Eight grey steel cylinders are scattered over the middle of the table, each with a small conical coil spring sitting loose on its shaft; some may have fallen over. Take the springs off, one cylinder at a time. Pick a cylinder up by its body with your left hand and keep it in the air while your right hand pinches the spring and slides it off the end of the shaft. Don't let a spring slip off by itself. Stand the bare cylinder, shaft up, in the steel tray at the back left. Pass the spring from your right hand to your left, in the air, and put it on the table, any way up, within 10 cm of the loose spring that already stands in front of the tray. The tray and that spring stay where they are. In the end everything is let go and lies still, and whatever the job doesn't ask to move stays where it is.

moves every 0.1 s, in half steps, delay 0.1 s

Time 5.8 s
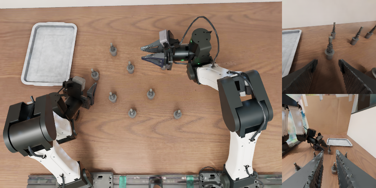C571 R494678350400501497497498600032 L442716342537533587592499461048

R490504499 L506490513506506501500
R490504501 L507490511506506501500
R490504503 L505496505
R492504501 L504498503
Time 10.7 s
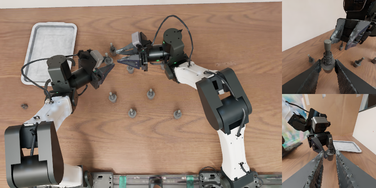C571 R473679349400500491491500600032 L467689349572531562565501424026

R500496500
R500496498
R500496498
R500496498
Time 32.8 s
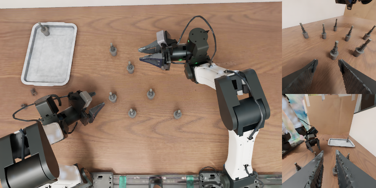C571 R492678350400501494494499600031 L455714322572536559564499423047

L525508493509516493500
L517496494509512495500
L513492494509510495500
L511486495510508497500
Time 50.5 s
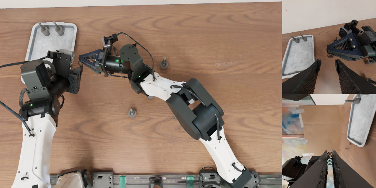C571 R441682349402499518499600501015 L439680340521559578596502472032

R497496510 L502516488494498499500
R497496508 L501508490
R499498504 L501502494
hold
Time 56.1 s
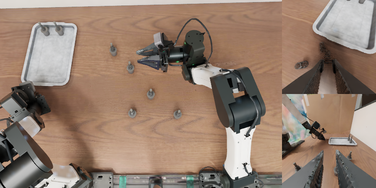C571 R490682350400501493493503600031 L390722326476574563594501534017

R516468500508502503500 L505508493
R512476500 L502504498
R506490499
hold
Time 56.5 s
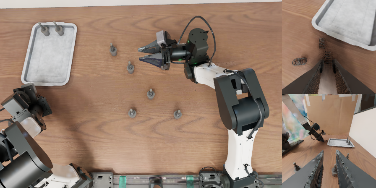C571 R492678350400500494494497600031 L391723325476575562594501535017

hold
hold
hold
hold
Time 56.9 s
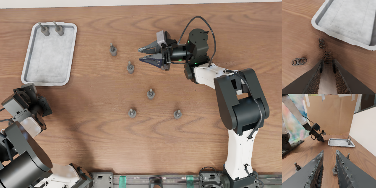C571 R492679350400500494494499600031 L391724325476575562594501535017

L502500500500500500514
L500500500500500500514
L500498500500500500508
hold
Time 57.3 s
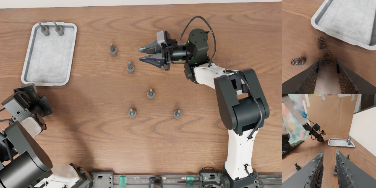C571 R492678350400500494494499600031 L391724325477575562594501535030

L498484500500502500500
L500470500502504500500
L501422504508516501500
L501376510516530500500
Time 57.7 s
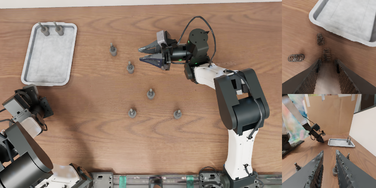C571 R492678350400500494494499600031 L394725322480579558594498535030

L532362518532552502500
L564370519544570502500
L611408503543582498500
L632430493541588493500
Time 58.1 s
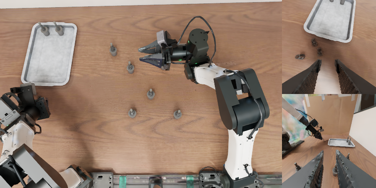C571 R492678350400500494494499600031 L403709321501574568599491509030

L650448482542590491500
L654456478544590490500
L656458476548590490507
L658458477550590490507
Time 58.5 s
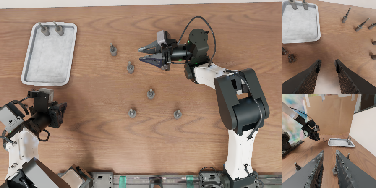C571 R492678350400500494494499600031 L423707316532565569595483472032

L661464475550588489507
L657468475550586489500
L655482472549584484506
L653498472545582482505
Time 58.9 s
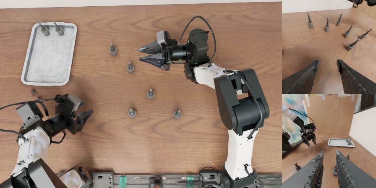C571 R492678350400500494494499600031 L452705311569549554567487427042

L636516476539572481505
L618522477531562480500
L587526481519544480500
L562524486512532483500
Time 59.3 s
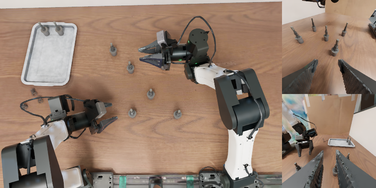C571 R492678350400500494494499600031 L470711308585539535538498408046

L538514491506520485500
L523506493504512486500
L513494496504508488500
L509488495501506490500
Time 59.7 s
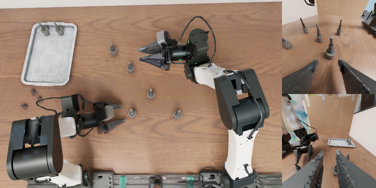C571 R492678350400500494494499600031 L476716308590535527529501404046

L509484495501504490500
L506484499503504490500
L506486497503504490500
L506486497503504492500
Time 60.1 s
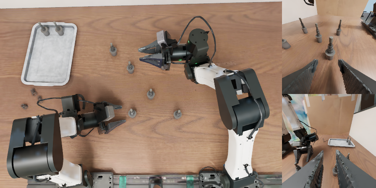C571 R492678350400500494494499600031 L476716307590534526528500404046

L504488499503504492500
L504490499
L502494500
hold
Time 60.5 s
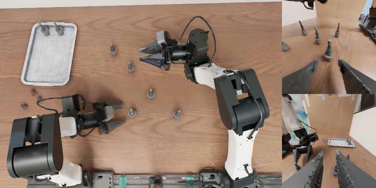C571 R492678350400500494494499600031 L477715307592531525527500404046

hold
hold
hold
L501502504
L505504505
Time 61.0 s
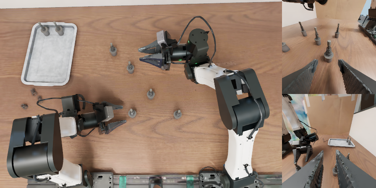C571 R492678350400500494494499600031 L477715307592531525526500404046

L513510506
L520518501
L527528494488496500500
L529534494482494502500
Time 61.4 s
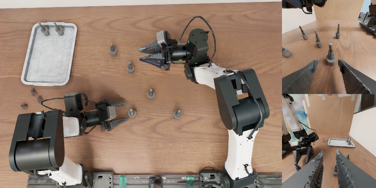C571 R492678350400500494494499600031 L480715309593528525523510403046

L527538496478492501500
L522538499475490503500
L514534498477490503500
L508526499481490504500
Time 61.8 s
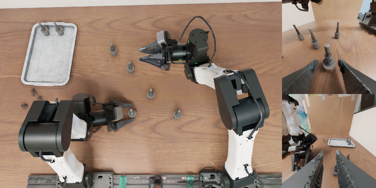C571 R492678350400500494494499600031 L485719309593528523523506403046

L502518500485490504500
L498514500487492504500
L496512499492492503500
L496510499494492503500
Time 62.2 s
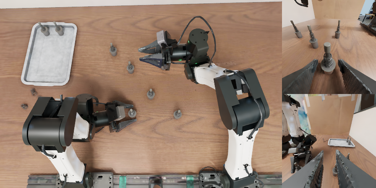C571 R492678350400500494494499600031 L486720309593529524524503403046

L496510499494492503491
L496510499493494505491
L498508502496496503482
L498504502498496502482
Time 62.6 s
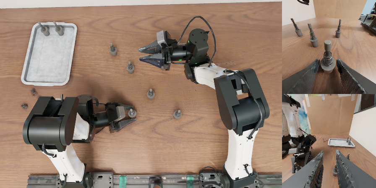C571 R492678350400500494494499600031 L486721309592530525526501403031

L500500502500498502482
L500500502500498502483
L500492502500500500491
L500484502500500500491
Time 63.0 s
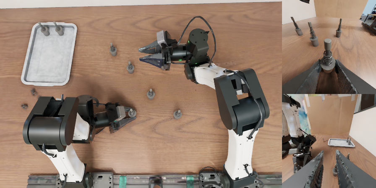C571 R492678350400500494494499600031 L486721309592531525526500404026

L500456502502498500491
L499432504
L496400516510494497490
L490386527512492498490
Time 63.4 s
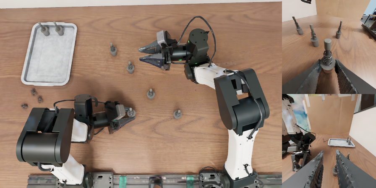C571 R492678350400500494494499600031 L485715308590534526529496404026

L465386564512482498490
L444390601515474496490
R488500500500498500500 L424402631516466498490
R476502499 L418414634512464498490
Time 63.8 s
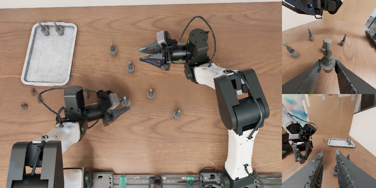C571 R492678350400500494494499600031 L480702317587534536539497408026

R444502499500494500500 L424426629510466497490
R413502499500492500500 L431440626504466497490
R401506499 L455452611503470496490
R409518502 L472454601504474499490
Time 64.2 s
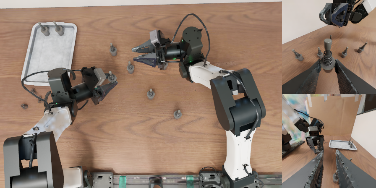C571 R482676347401500488488497599031 L468693339578532554557500418026

R434522509496506497500 L490464573504480499490
R453520516496508499500 L501472555504486499490
R470518516498506500500 L506476533504494499490
R480520515496506499500 L501476526506498499490
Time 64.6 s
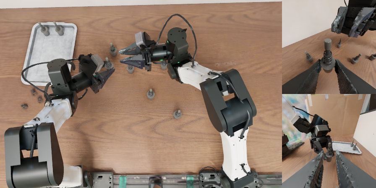C571 R475676347401500488488497599031 L467692346572533560564499423026

R484518512 L497470522508500499490
R485518510 L497470520510500499490
R485518510 L500470518510500499490
R485518508 L500470518510502499490
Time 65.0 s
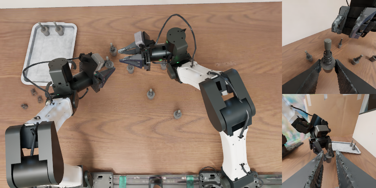C571 R475677348401500490490497599031 L467692347572534561566498424026

R487514506 L500476514508502499490
R492508503 L501484508506502501490
R497500504 L502494500
hold
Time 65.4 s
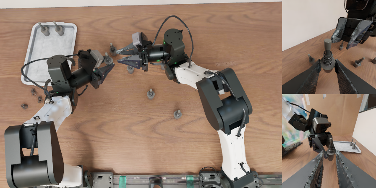C571 R473679348400500490490498600031 L467689349572531562566500425026

hold
hold
hold
R490502499
R482502500
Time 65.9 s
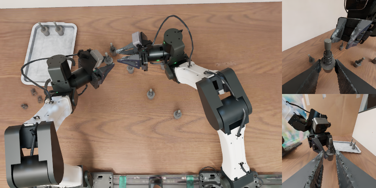C571 R473678349400500491491498600031 L467689349572531562566501425026

R462502499
R446502497
R452502498
R464504499
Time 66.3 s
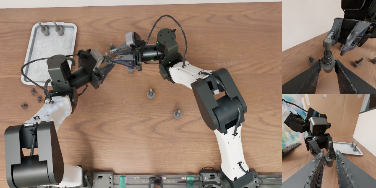C571 R465678348401500489489498599031 L467689349572531562565500424026

R483504504
R493504505
R498504502
R500504502
